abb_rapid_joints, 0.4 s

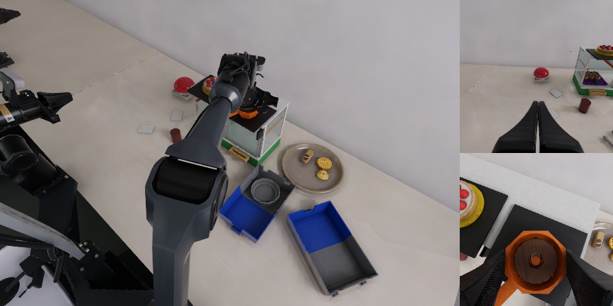R joints 16 117 -110 0 55 0, 491 -90 235, 51 23 -83, 41 -91 -1, 68. L joints -5 7 -8 13 23 -14, 180 313 242, 97 4 -23, 4 -100 -1, 0. Camera 44 -403 698, 48 40 -78, 65 -76 0
T_ROB_R: MoveAbsJ [15.8,116.7,-110.4,0.0,55.4,-0.3], vmax, fine, tool0;
T_ROB_R: g_MoveTo 67.9;
T_ROB_L: MoveAbsJ [-4.5,6.6,-8.3,13.1,22.6,-13.8], vmax, fine, tool0;
T_ROB_L: g_MoveTo 0.0;

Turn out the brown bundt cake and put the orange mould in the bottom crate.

T_ROB_R: MoveAbsJ [15.8,116.7,-110.3,0.0,55.4,-0.3], vmax, fine, tool0;
T_ROB_R: g_MoveTo 82.3;
